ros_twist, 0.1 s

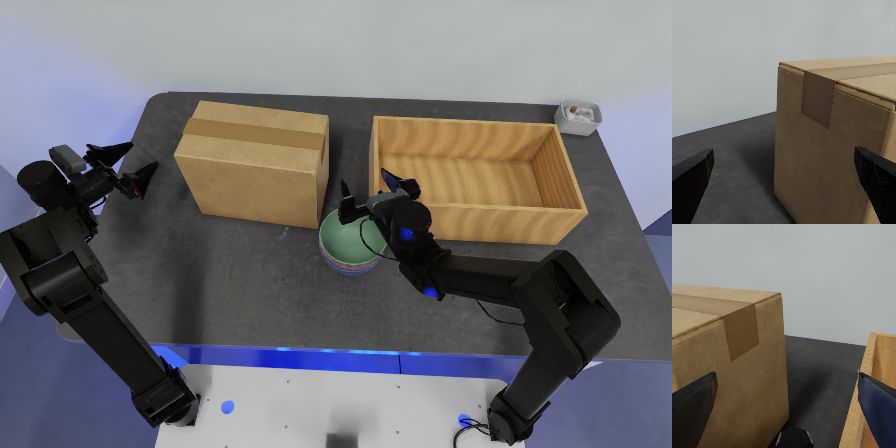R 422 -23 191, 90 44 -5, 44 -90 -6, 88. L 464 455 180, 80 -61 -4, -60 -80 6, 88. Camera -85 24 824, 53 1 -85, 4 -100 2

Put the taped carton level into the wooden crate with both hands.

right_twist: {linear: {x: 0.009, y: 0.015, z: 0.002}, angular: {x: -0.04, y: -0.02, z: 0.00}}
right_gripper: {position: 0.088}
left_twist: {linear: {x: 0.013, y: 0.002, z: -0.012}, angular: {x: 0.00, y: 0.00, z: 0.00}}
left_gripper: {position: 0.088}
